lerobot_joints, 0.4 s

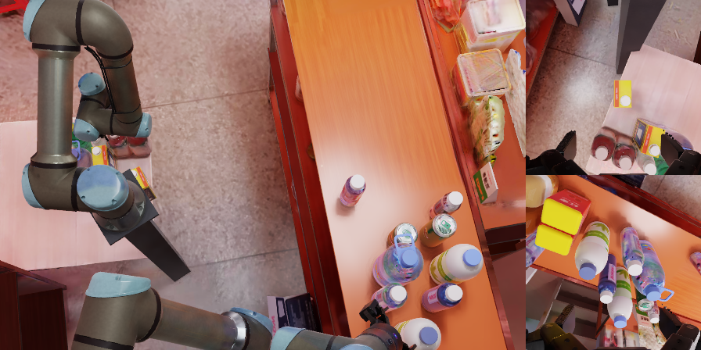R joints 44 -127 111 -96 -70 -41, 374 -371 429, 50 -2 -87, 0 100 -2, 88. L joints 141 -27 135 -191 -96 -31, 111 617 -283, -2 -17 -98, -99 12 0, 88. Camera 106 -270 1814, 15 23 -96, 83 -55 0
{"right_j1.pos": 44.3, "right_j2.pos": -127.3, "right_j3.pos": 110.6, "right_j4.pos": -96.4, "right_j5.pos": -70.5, "right_j6.pos": -41.3, "right_grip.pos": 100, "left_j1.pos": 141.1, "left_j2.pos": -26.8, "left_j3.pos": 135.4, "left_j4.pos": -190.8, "left_j5.pos": -95.8, "left_j6.pos": -30.7, "left_grip.pos": 100}

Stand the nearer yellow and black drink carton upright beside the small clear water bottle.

{"right_j1.pos": 44.3, "right_j2.pos": -127.3, "right_j3.pos": 110.6, "right_j4.pos": -96.4, "right_j5.pos": -70.5, "right_j6.pos": -41.3, "right_grip.pos": 100, "left_j1.pos": 142.7, "left_j2.pos": -16.7, "left_j3.pos": 131.2, "left_j4.pos": -196.5, "left_j5.pos": -95.5, "left_j6.pos": -29.0, "left_grip.pos": 100}
